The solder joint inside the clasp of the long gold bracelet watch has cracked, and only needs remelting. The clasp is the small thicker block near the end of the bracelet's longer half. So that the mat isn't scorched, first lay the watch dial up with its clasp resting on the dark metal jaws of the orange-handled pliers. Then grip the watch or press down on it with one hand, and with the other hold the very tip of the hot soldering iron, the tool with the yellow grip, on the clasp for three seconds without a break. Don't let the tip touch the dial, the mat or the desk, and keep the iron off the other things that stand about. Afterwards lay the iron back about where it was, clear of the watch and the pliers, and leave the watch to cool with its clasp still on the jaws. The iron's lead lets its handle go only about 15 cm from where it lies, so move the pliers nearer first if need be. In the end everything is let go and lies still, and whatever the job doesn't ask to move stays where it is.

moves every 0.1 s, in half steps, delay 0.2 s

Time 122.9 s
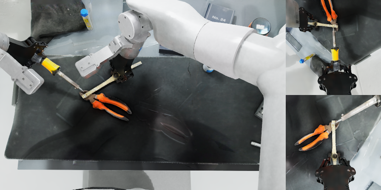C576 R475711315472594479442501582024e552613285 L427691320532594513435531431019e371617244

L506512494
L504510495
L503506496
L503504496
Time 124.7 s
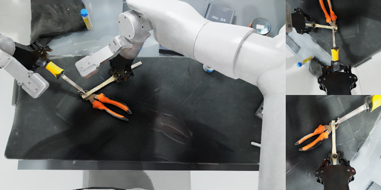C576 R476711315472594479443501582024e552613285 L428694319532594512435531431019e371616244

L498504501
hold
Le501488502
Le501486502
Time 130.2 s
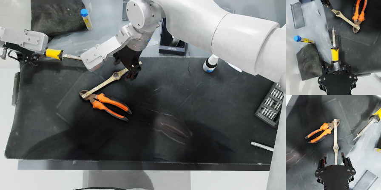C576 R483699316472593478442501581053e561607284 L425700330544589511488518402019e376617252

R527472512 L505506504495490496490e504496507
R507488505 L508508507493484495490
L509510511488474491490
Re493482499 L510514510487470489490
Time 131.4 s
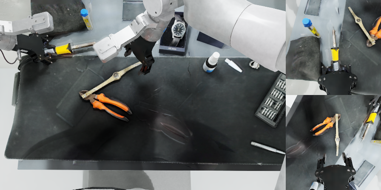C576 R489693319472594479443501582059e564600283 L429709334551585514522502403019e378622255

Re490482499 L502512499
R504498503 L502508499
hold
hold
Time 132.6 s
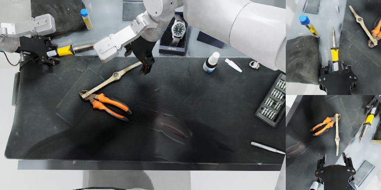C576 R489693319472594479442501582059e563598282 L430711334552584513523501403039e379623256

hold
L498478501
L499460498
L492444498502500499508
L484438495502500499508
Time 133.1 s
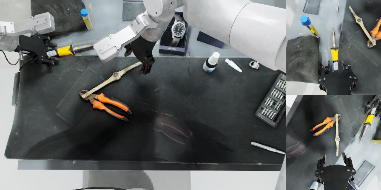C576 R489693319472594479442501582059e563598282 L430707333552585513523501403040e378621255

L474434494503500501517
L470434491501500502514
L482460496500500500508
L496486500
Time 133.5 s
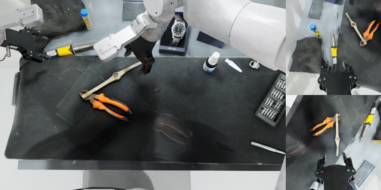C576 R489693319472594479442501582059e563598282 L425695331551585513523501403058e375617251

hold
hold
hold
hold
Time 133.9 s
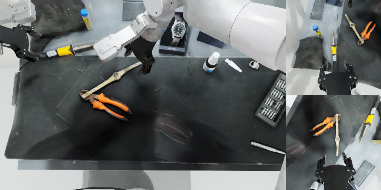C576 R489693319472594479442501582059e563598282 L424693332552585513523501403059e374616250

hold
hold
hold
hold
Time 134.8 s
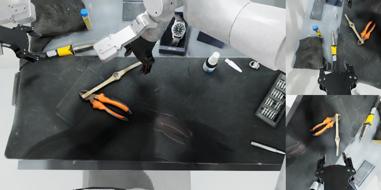C576 R489693319472594479442501582059e563598282 L424693331552585513523501403059e374616249

done
